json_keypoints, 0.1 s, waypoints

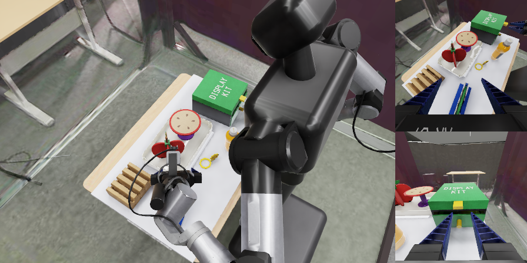R 199 -281 117, 99 6 -11, 6 -100 0, 45. L 256 221 212, 44 -63 -64, -82 -57 0, 103. Camera -57 585 1182, 29 -47 -84, -85 -53 0
{"right": {"points": [79.7, -287.7, 130.0, 196.9, -248.3, 116.8, 200.6, -313.3, 116.8]}, "left": {"points": [203.4, 296.6, 288.3, 205.5, 185.7, 211.5, 306.9, 256.1, 211.7]}}

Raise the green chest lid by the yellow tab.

{"right": {"points": [90.5, -277.0, 125.0, 208.0, -236.3, 120.8, 212.4, -301.6, 120.7]}, "left": {"points": [203.5, 295.6, 288.3, 205.7, 184.7, 211.5, 307.0, 255.1, 211.8]}}
